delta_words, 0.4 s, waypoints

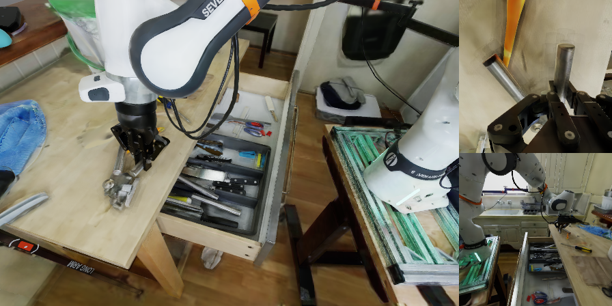R -177 421 323, -8 97 -21, 93 0 -37, 19. Camera 448, 5 75 66, 100 -6 0

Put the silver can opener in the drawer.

R right 6 up 26 away 5 cw 1 close 19
